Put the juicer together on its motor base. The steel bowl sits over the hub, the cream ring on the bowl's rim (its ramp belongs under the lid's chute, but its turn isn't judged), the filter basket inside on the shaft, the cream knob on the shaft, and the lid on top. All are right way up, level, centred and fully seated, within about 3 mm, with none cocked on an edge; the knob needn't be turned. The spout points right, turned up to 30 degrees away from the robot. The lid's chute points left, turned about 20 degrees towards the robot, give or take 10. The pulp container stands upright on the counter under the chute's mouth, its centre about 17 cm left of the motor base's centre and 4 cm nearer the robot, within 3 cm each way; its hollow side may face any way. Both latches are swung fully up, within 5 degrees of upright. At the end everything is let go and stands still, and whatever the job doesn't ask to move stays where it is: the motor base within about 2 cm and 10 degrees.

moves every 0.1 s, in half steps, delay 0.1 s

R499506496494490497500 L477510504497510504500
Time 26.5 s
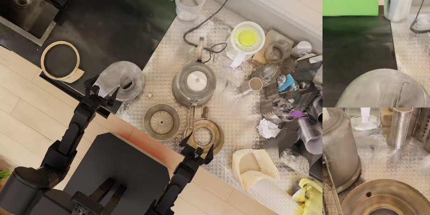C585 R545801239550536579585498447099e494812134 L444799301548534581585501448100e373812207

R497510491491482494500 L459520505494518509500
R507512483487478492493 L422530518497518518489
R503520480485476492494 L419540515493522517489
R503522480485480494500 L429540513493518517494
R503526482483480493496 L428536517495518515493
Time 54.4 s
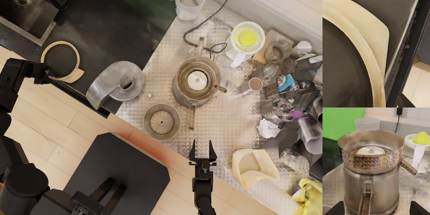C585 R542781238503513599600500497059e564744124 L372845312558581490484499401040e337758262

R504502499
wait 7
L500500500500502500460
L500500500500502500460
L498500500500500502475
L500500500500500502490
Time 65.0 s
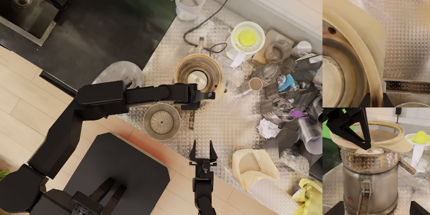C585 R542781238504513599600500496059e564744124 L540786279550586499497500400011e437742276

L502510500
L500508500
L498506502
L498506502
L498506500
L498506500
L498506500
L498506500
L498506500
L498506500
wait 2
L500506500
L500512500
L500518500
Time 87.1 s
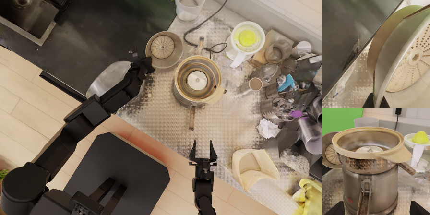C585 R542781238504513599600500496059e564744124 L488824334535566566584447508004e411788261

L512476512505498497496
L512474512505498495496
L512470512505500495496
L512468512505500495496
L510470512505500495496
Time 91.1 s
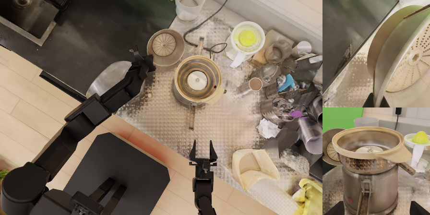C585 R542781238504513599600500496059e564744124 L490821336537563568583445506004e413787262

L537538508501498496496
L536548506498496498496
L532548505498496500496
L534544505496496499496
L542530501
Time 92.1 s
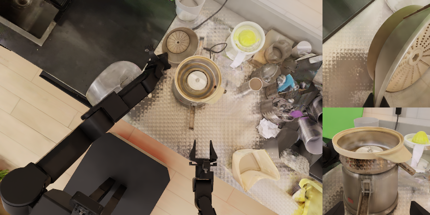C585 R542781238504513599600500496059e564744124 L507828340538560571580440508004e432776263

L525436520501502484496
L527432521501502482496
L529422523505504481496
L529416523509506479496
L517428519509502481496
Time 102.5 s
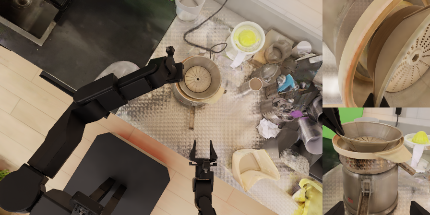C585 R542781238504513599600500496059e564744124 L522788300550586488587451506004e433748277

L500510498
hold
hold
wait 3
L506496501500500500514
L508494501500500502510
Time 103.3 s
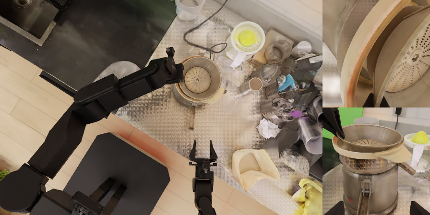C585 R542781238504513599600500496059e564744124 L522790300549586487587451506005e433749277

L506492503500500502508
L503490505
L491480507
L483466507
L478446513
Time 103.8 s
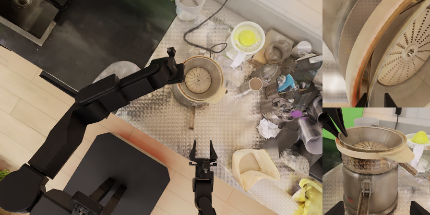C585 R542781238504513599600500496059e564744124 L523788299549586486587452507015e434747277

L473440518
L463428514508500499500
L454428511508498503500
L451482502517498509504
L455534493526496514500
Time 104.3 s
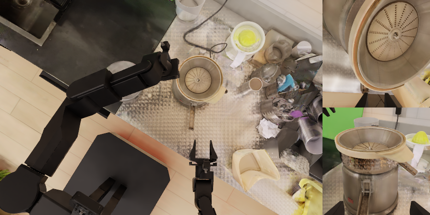C585 R542781238504513599600500496059e564744124 L516772302549587491587451505015e428742281

L465562480520500515500
L466580472516500517505
L460576485521496518505
L462574482518498515500
L461582480520498515505
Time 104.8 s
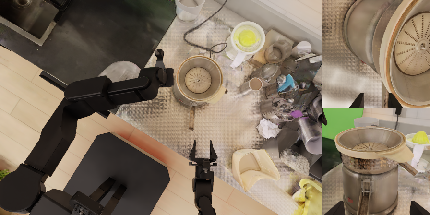C585 R542781238504513599600500496059e564744124 L510782298540591510592460499022e425749281

L459584479521496518505
L461578476518498517500
L463578476518498517505
L461578480520496515505
L464582470516498517500
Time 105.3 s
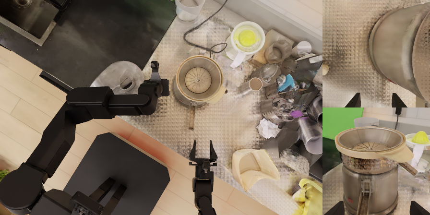C585 R542781238504513599600500496059e564744124 L502796298529590533595471496029e423761276

L470598449507498517505
L472588461518498517505
L471584465512498516500
L464584474516496517505
L464584474518494517505
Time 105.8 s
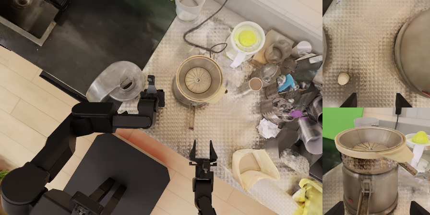C585 R542781238504513599600500496059e564744124 L496812292519585549598482494036e422779265

L466582470516496517500
L469584467509496518505
L471568477512496514500
L475556480510498512500e489552440
L475554478504498511500e489550440
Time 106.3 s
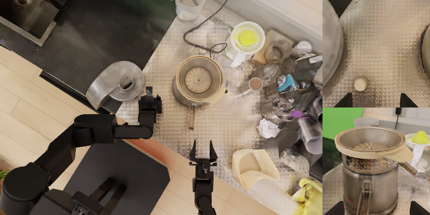C585 R542781238504513599600500496059e564744124 L491824289509576564600492495043e421790255

L475558478496494510500
L478540488503496509500
L483528493505496507500
L484530489503496507500e493530454
L484534487501498506500e492532448
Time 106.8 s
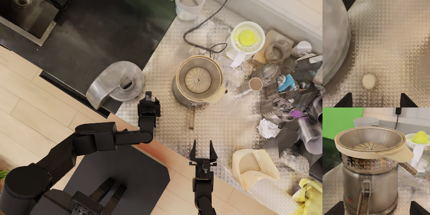C585 R542781238504513599600500496059e564744124 L489829287505572569600497496043e420797246

L479546478493496505500
L478538486499496508500
L483522495499496504500
L489520492e495510481
L489518490e495510483
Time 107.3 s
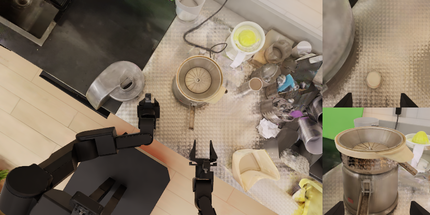C585 R542781238504513599600500496059e564744124 L487833286503571570600499497043e420801240

L490518488
L491516491
L491516492
L491516492
L489516492
L489516492
L491516492
L491516492
L491516492
L489516492
L489516492
L491514492
L493512495
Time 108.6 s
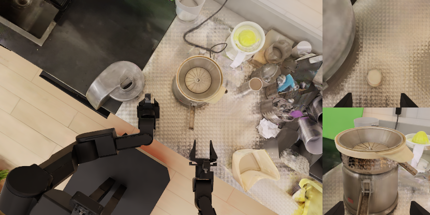C585 R542781238504513599600500496059e564744124 L487834285503572570600498498043e420802238

L493512495
L492510497
L494508497
L494508497
L494508497
L494508497
L494506497
L496504499
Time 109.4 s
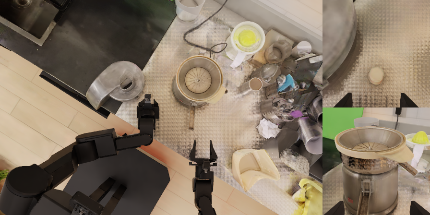C585 R542781238504513599600500496059e564744124 L486835285502572569600499498043e419802237

hold
hold
L500514512502500502507
L500526522502500502507
L498524514
L498520510
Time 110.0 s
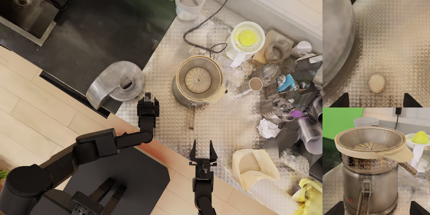C585 R542781238504513599600500496059e564744124 L486838288501571570600500498050e420802237

L504518513
L500516512
L501516508
L503512509
L503510507
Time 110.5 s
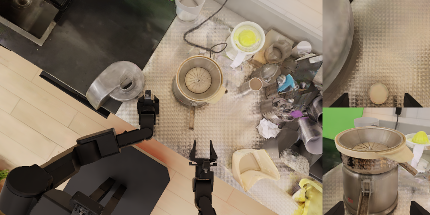C585 R542781238504513599600500496059e564744124 L486842291501572570600500498050e420803236

L501508508
L502508511
L504508511
L505502509
L505498505
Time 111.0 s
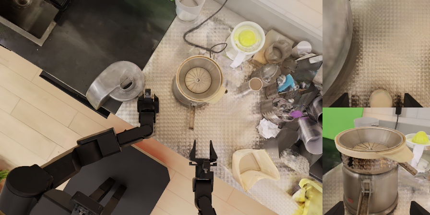C585 R542781238504513599600500496059e564744124 L486845292501572569600501498050e421803235

L506494503
L506494501
L508494501
L508492503
L506494503
L506494503
L506494503
L506494503
L506494503
L506494503
L506494503
L506494503
L506494503
L504494503
L504494503
L503494505
L503494505
L503494505
L503494505
L503494505
L502496502
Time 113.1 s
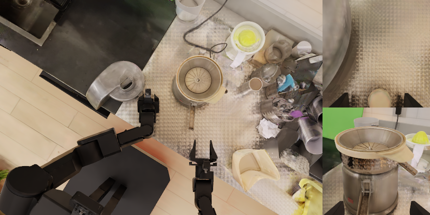C585 R542781238504513599600500496059e564744124 L486845292501572569600501498050e421803235

hold
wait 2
L500500500500500500495
L500498500500500500495
L500498500500500500490
L502498500500502498490
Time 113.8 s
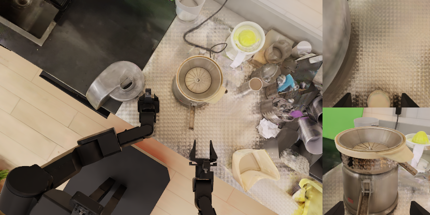C585 R542781238504513599600500496059e564744124 L486845292501572569600500498043e421802235

L502498500500502498490
L498500502500500500490
L496500501500500500490
L496500501500500500490
L496500501500500500490
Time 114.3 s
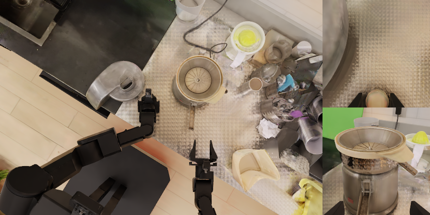C585 R542781238504513599600500496059e564744124 L487845292501572569600500498023e421802235

L498500502502500500490
L496500501502500500491
L496500501500500500495
L496502501500500500495
L496484501500500500495
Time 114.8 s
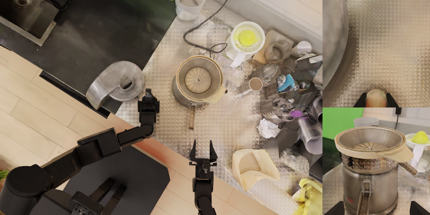C585 R542781238504513599600500496059e564744124 L487845292501572569600500498017e421802235

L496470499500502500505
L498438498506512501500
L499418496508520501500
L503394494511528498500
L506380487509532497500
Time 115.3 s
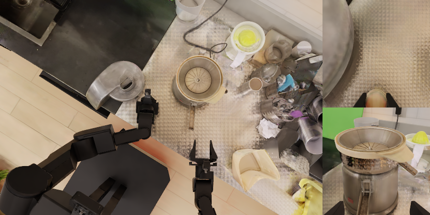C585 R542781238504513599600500496059e564744124 L486835289505575566600501491015e417800242

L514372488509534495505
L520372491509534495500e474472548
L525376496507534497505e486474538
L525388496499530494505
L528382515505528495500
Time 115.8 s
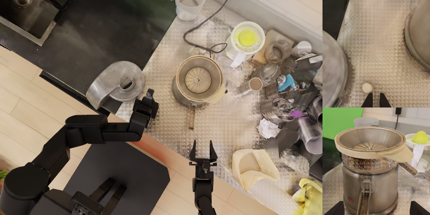C585 R542781238504513599600500496059e564744124 L491808286524575562593501463005e411792256

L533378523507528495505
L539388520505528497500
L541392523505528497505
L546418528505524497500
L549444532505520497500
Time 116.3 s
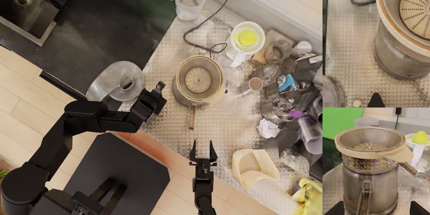C585 R542781238504513599600500496059e564744124 L502781289542573554579500439000e415778269

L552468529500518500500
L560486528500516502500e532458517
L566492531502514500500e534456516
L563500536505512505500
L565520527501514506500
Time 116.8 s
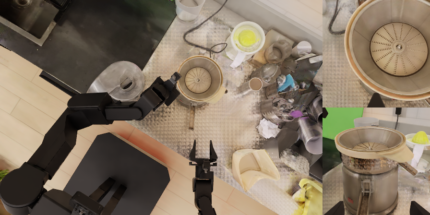C585 R542781238504513599600500496059e564744124 L517773295553571546567499426000e422768273

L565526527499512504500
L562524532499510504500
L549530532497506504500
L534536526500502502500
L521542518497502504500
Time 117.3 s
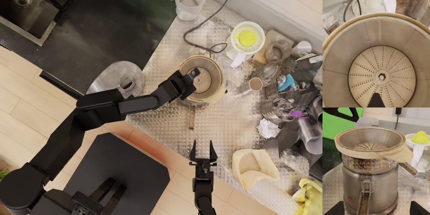C585 R542781238504513599600500496059e564744124 L534777300558571540557500418000e432762272

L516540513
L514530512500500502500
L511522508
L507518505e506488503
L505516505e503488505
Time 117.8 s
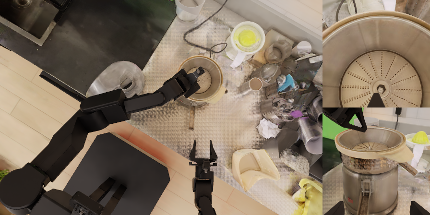C585 R542781238504513599600500496059e564744124 L538785302558572538556498417000e435762270

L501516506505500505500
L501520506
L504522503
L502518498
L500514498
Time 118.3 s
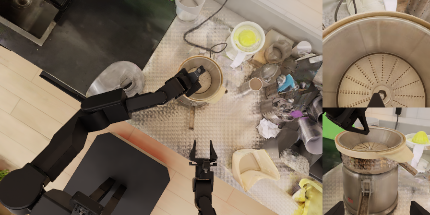C585 R542781238504513599600500496059e564744124 L539787303558572539556499417000e436761270

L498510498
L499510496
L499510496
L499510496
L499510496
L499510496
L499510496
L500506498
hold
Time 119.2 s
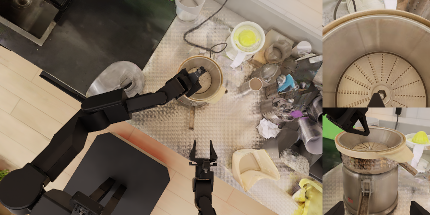C585 R542781238504513599600500496059e564744124 L539787303558572539556499417000e436761270

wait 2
L491482494500502500516
L482462489500502500516
L463442480502496498535
L445440479503490496525
L441474474505486495514
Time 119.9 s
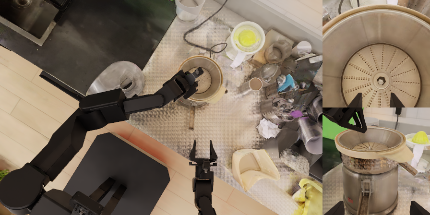C585 R542781238504513599600500496059e564744124 L534781300555574540559499419031e434762271

L440522470503482496500
L439558462498482502500
L438556470500480502500
L439540474500478500500
L439540474500478500500
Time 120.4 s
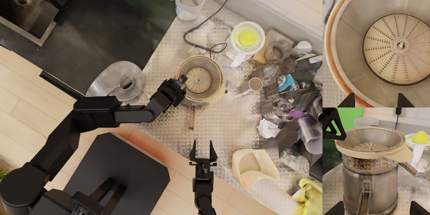C585 R542781238504513599600500496059e564744124 L520786295546572551574500433039e426771270

L440546472500480500500
L436560471498480502500
L433558475500478502500
L437548476500480502500e472518498
L441544476500480500500e474514498
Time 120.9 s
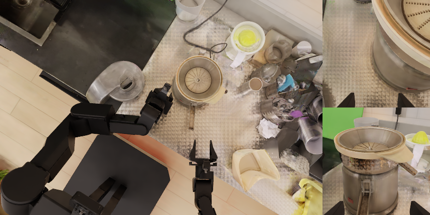C585 R542781238504513599600500496059e564744124 L506797289534572560587500451039e420779266

L438544480502480502500
L460534483498488502500
L460538483500488502500
L450538486500482500500
L441558478497480504500e466562450
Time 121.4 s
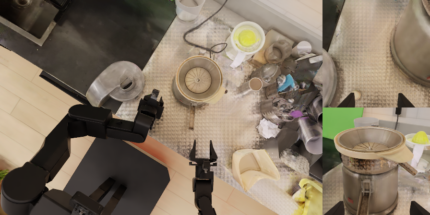C585 R542781238504513599600500496059e564744124 L495805285525571566594499466039e417783263

L446570485499482504500e460578431
L454588484488482498500
L465574492496484499500
L476538500498488500500e484542447
L488540502496494501500e487542441
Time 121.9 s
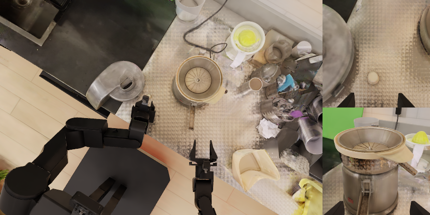C585 R542781238504513599600500496059e564744124 L485820282516570569597501477039e410796252

L490550500494494497500
L485552504496494501500
L487542508496494501500
L493532505496496501500e498520463
L492520501e497518467
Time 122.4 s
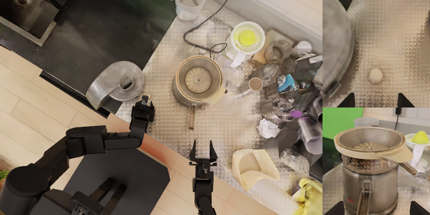C585 R542781238504513599600500496059e564744124 L484828283515571569598500479039e409802243

L490524498496494499500
L491520505
L491522505
L494524501
L492524501
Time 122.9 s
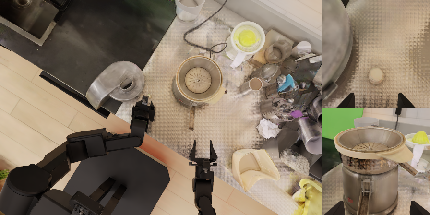C585 R542781238504513599600500496059e564744124 L484832283514571569598500480039e409804238

L494522501
L492516501
L492512501
L492508501
L492508499
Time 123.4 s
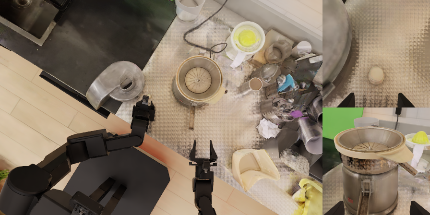C585 R542781238504513599600500496059e564744124 L484834283514571569598500480039e409805237

L492508499
L492506499
L494506499
L494506501
L494506501
L492506499
L492506499
L494506501
L494506501
L498520512
L502532523
L495526517
L495522517
L500520522
L497522520
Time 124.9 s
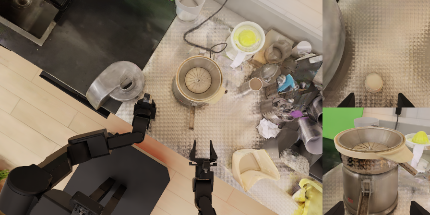C585 R542781238504513599600500496059e564744124 L486840286515571568598500479039e410805236

L495516517
L497510518e504492515
L501508518e503492517
L500502524
L499506520
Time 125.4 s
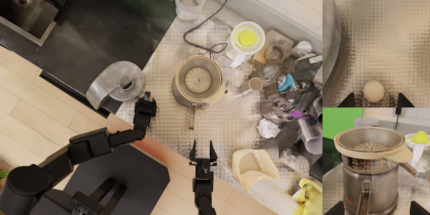C585 R542781238504513599600500496059e564744124 L486843289514572568598499480039e412805236

L493512519
L495506517
L496498514
L500494510
L501494508
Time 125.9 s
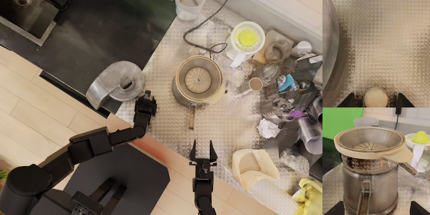C585 R542781238504513599600500496059e564744124 L486846291513572568598501480039e412804237

L501494508
L498494510
L498494510
L499496508
L499498506
L499498506
L499498506
L499496506
L499496506
L499496506
L499498504
L499498504
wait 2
L500498502500500500495
L500500502500500500495
